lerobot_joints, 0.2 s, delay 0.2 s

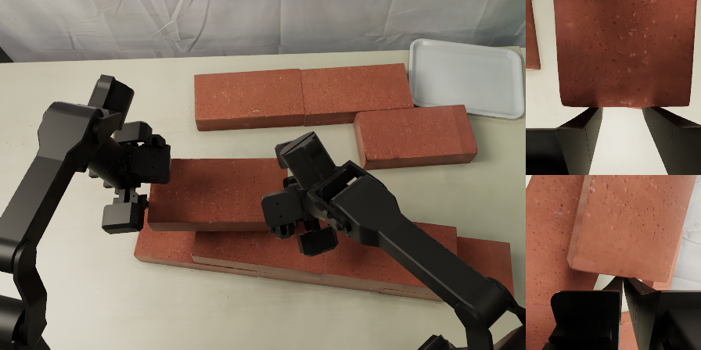R joints 35 86 66 -39 2 -70, 312 -92 167, 45 27 -85, 85 18 50, 2. L joints -17 106 98 -78 14 76, 331 160 170, -2 -25 -97, -100 6 0, 44. Camera -13 -17 975, 41 -3 -91, -7 -100 0
{"right_j1.pos": 35.2, "right_j2.pos": 85.7, "right_j3.pos": 66.4, "right_j4.pos": -39.2, "right_j5.pos": 2.2, "right_j6.pos": -70.3, "right_grip.pos": 2, "left_j1.pos": -16.6, "left_j2.pos": 106.3, "left_j3.pos": 97.7, "left_j4.pos": -78.3, "left_j5.pos": 14.0, "left_j6.pos": 76.5, "left_grip.pos": 51}

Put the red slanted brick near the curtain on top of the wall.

{"right_j1.pos": 33.6, "right_j2.pos": 80.7, "right_j3.pos": 62.4, "right_j4.pos": -40.5, "right_j5.pos": 1.3, "right_j6.pos": -70.4, "right_grip.pos": 3, "left_j1.pos": -21.0, "left_j2.pos": 106.8, "left_j3.pos": 98.6, "left_j4.pos": -77.9, "left_j5.pos": 14.5, "left_j6.pos": 74.2, "left_grip.pos": 52}
